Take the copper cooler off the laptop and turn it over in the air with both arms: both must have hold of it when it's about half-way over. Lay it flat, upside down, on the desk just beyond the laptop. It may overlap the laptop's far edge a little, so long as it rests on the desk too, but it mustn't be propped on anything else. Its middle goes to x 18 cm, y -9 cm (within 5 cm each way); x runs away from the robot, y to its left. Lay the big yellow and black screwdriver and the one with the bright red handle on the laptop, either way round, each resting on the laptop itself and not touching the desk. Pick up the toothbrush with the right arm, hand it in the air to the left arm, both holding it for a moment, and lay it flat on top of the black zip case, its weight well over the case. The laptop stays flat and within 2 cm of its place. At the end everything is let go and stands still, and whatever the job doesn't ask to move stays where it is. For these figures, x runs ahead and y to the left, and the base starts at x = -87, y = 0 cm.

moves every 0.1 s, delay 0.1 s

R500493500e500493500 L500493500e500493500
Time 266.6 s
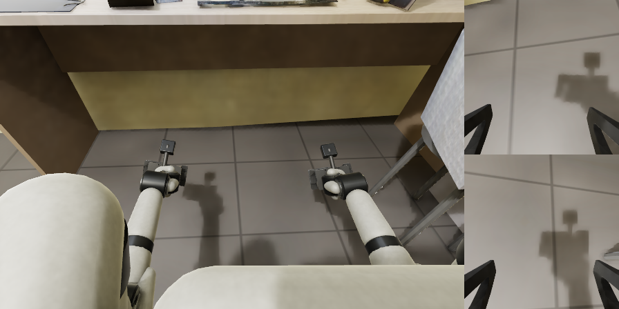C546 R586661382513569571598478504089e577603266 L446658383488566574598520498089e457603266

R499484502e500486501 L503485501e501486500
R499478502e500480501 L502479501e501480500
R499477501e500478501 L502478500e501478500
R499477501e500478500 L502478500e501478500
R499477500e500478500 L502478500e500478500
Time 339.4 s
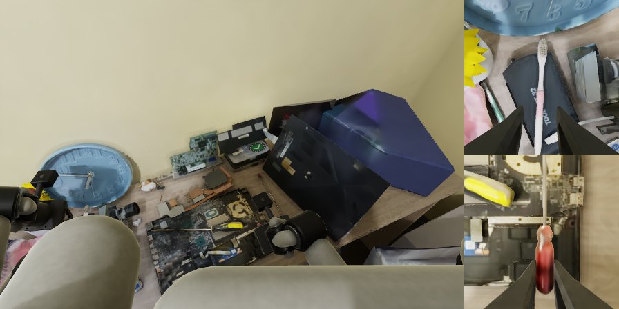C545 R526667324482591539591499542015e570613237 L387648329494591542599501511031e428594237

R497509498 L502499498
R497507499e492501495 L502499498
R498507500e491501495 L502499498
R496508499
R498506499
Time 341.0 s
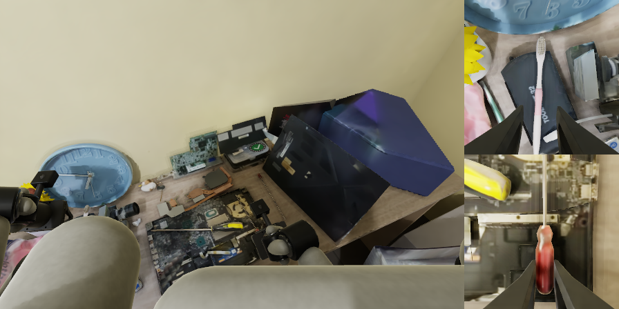C545 R525674324483590539591499542027e568613235 L387648328495591542599501511031e428593237

hold
hold
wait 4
R500490499
R500481500
R499468503501499501500
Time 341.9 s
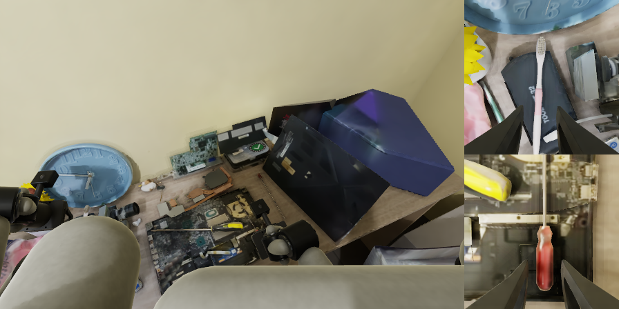C545 R525671324482590539591499542029e568613235 L387648328495591542599501511031e428593237

R496461506503499501500
R493464511505499502500
R493472513506499503500
R495483510504499503500
R494487507503499502500
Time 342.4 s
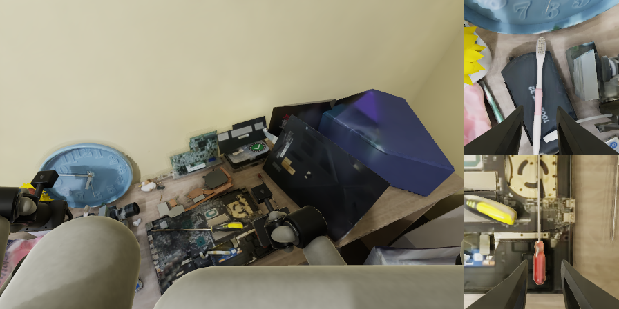C545 R525658329481587545591499542029e568613237 L387648328495591542599501511031e428593237

R495492503e496500500
R495494501
R496495501
R496498498
R496498498
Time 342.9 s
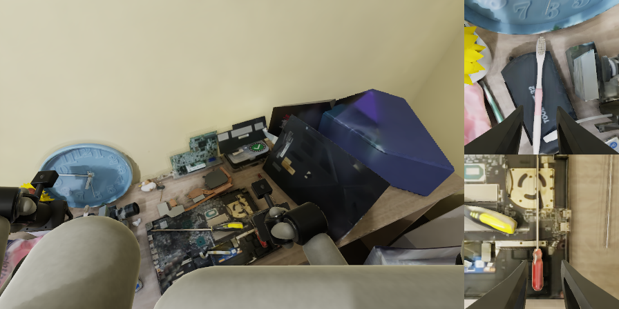C545 R524656331480586547591499542029e567613237 L387648328495591542599501511031e428593237

R496498498
R498498499
R499498500
hold
hold
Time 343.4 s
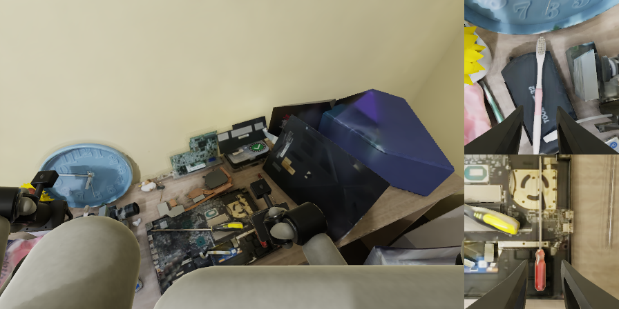C545 R523656330479586547590499543029e567613237 L387648328495591542599501511031e428593237

hold
hold
hold
hold
hold
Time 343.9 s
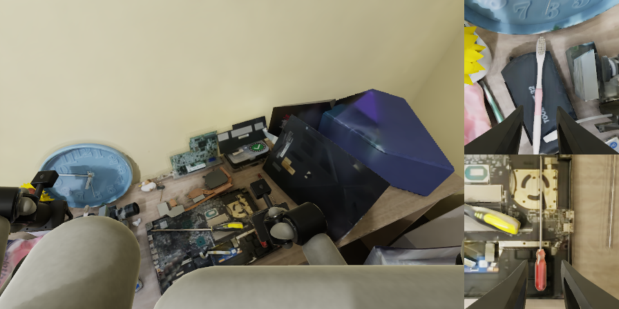C545 R523656330479586547590499543029e567613237 L387648328495591542599501511031e428593237

hold
hold
hold
hold
hold
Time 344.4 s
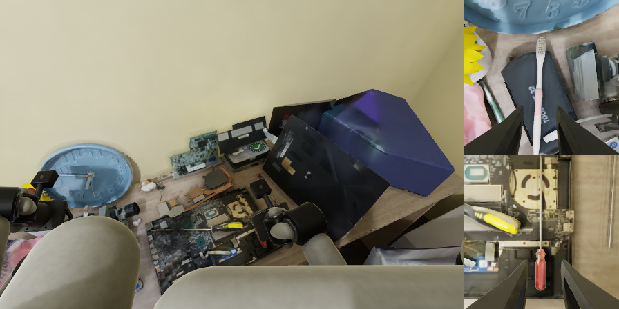C545 R523656330479586547590499543029e567613237 L387648328495591542599501511031e428593237

done
